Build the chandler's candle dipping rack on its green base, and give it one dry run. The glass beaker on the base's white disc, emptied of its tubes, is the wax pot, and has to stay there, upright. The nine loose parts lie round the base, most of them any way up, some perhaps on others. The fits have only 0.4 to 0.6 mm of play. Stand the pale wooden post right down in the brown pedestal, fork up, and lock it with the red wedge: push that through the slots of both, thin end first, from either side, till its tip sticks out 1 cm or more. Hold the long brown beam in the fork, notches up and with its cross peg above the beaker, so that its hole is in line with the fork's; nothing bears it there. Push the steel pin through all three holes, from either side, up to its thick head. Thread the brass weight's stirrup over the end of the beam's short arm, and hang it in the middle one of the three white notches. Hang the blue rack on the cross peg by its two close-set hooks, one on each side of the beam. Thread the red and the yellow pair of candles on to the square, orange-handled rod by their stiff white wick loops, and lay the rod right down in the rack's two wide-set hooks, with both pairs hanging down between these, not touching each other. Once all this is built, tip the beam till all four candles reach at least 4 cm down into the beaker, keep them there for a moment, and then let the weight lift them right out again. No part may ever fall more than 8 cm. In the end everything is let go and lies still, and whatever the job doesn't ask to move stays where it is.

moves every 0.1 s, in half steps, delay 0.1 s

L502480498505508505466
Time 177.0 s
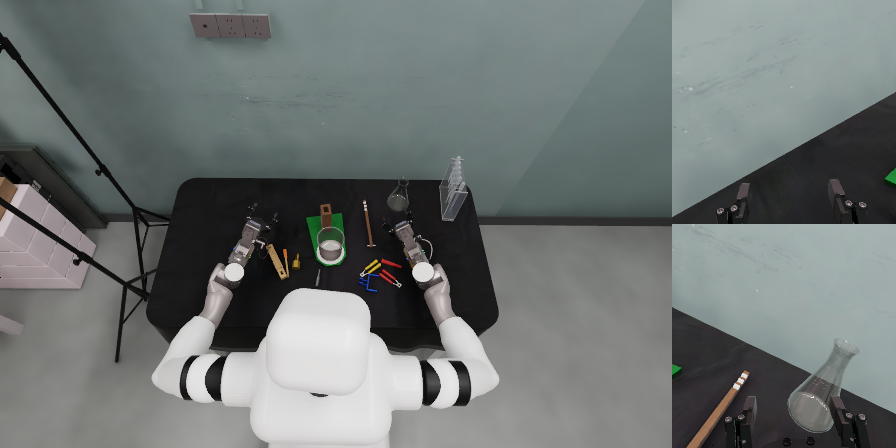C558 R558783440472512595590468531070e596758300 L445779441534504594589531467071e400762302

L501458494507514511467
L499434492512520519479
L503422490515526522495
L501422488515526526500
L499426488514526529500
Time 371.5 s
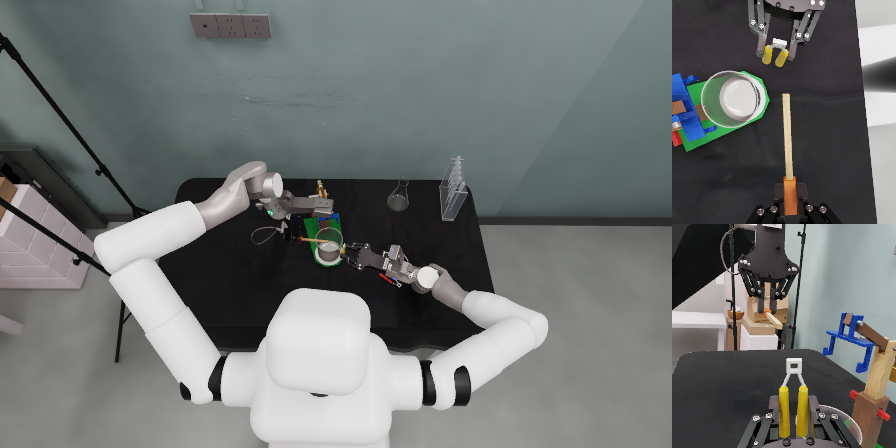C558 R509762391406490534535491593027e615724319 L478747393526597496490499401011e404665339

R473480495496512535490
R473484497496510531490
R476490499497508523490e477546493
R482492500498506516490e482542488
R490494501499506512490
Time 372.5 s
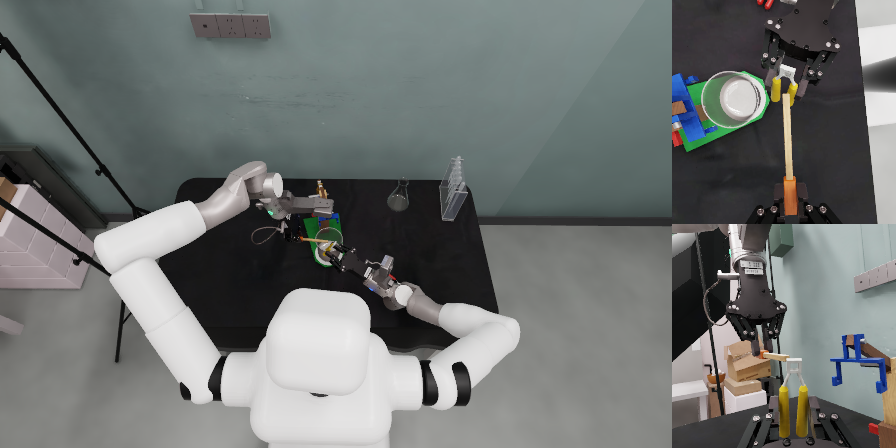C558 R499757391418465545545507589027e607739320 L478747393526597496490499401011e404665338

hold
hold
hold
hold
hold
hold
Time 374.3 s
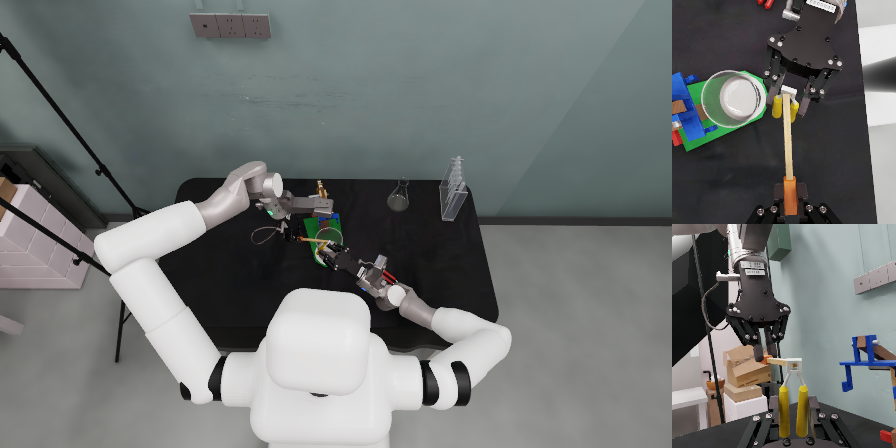C558 R495756391419463546546509588027e603745317 L478747393526597496490499401011e404665338

R502498504
R502496504
R502498504
R502496504e501506490
R504498503499494492490e509494493
R506498503498486486490
R508498503500484482490
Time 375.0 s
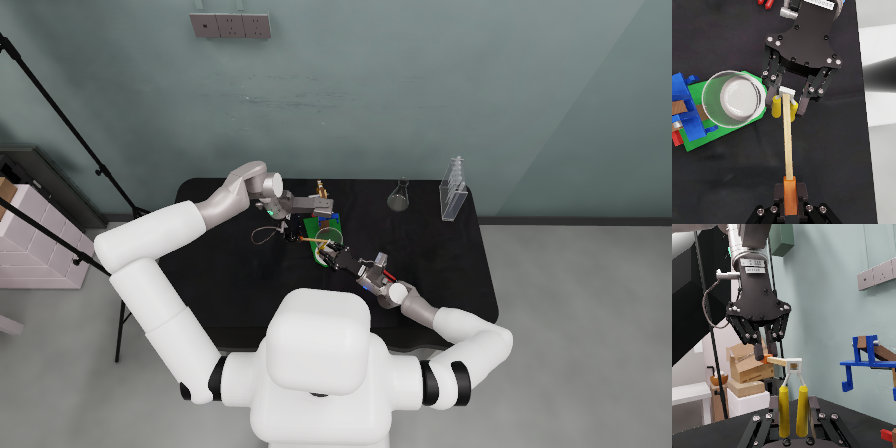C558 R495756391416466543543509590027e604744316 L478747393526597496490499401011e404665338

R508496503500484482490
R508496503500484482490
R508496503500484484490
R508496503500484484490
R506496503500484482490
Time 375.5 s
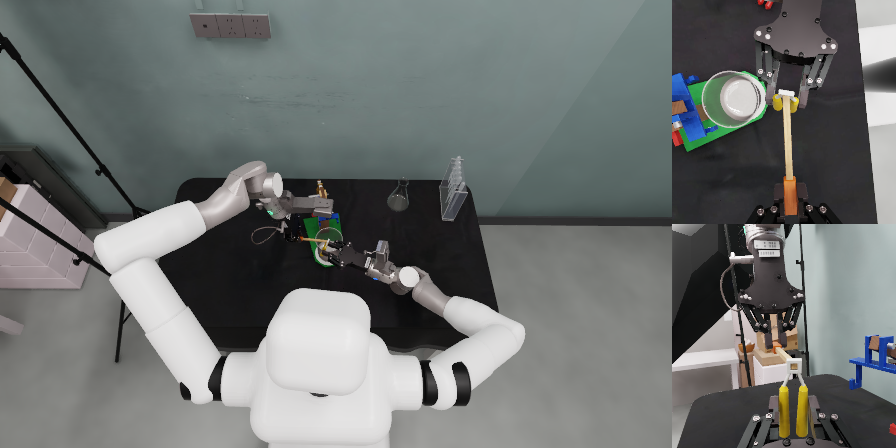C558 R496756391406481529529504596027e609737319 L478747393526597496490499401011e404665338

R507496505500484482490
R509494505500482484490
R509496505500484484490
R509496505500484484490
R502496504501492490490
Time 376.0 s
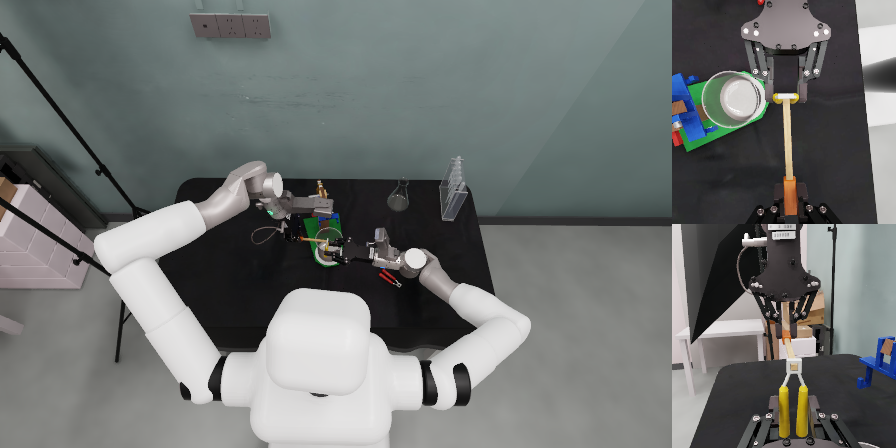C558 R498756390401496513513502599027e610731322 L478747393526597496490499401011e404665338

R498498504
R494500501
R494500501
R496498500
hold
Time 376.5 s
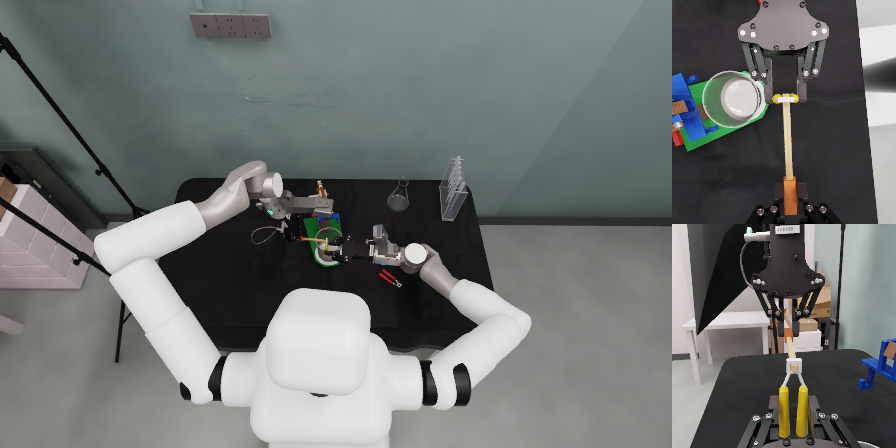C558 R497756390401499512512501599027e610730323 L478747393526597496490499401011e404665338

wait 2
R492500503
R482500504
R478500503
R480500502
R480500502500500498490
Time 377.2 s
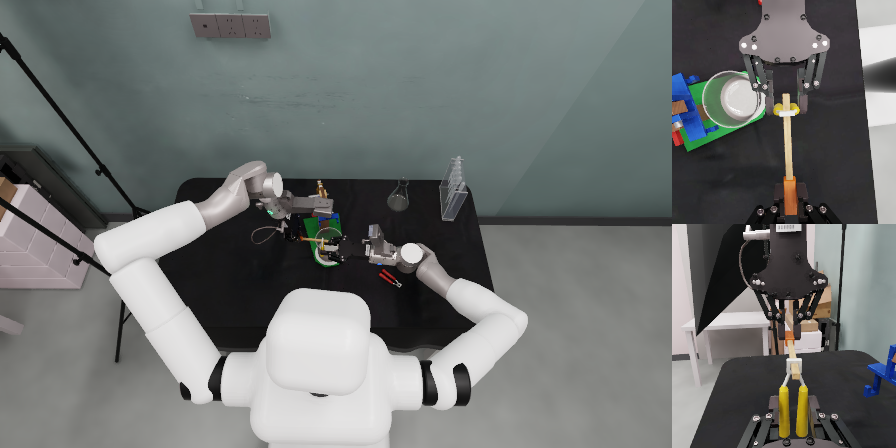C558 R494756391401499511511501599027e608731325 L478747393526597496490499401011e404665338

R480500504
R486498502
R488500501
R488500503
R486500502502498498490
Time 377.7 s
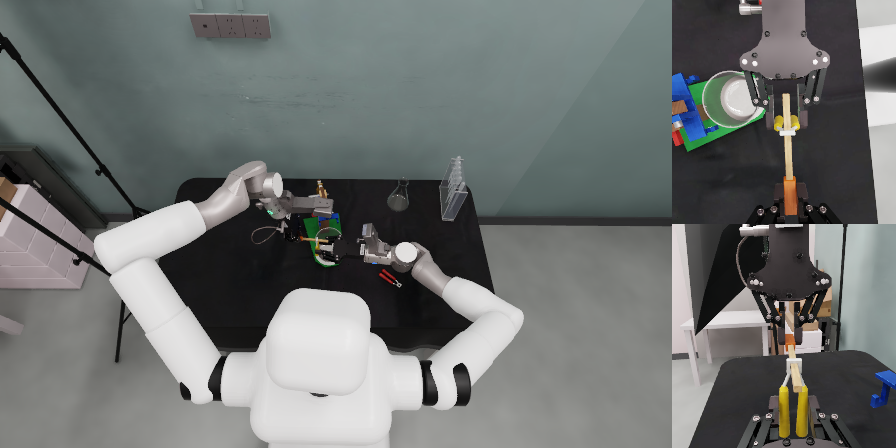C558 R490756391401500511511501599027e607731326 L478747393526597496490499401011e404665338

R488500503
R490500503
R494500503
hold
hold
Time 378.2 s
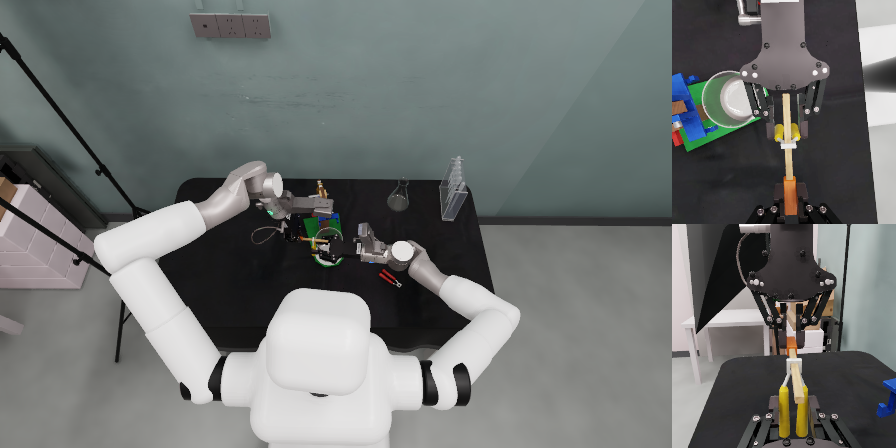C558 R487756391401501510510501599027e605731328 L478747393526597496490499401011e404665338

hold
R500500502500502500514
R500500500500502500511
R500500500500500500508
R502502498
hold
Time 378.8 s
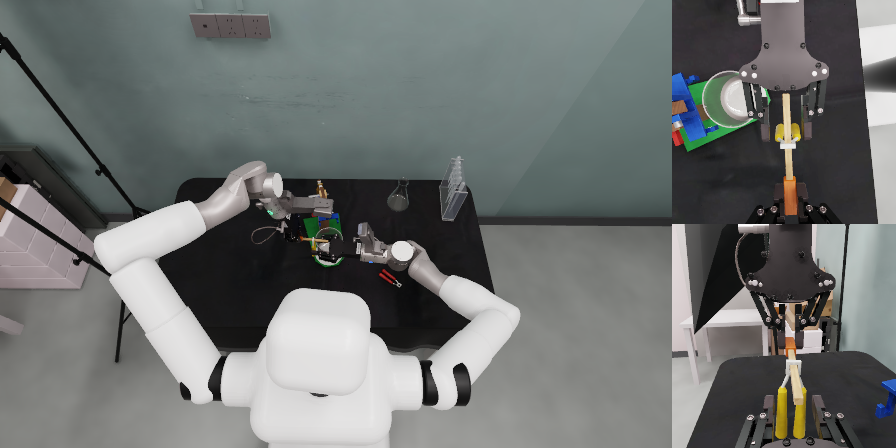C558 R487756392401501511511500599036e605731328 L478747393526597496490499401011e404665338

hold
R514500498
R528500497
R546500496
R556500493
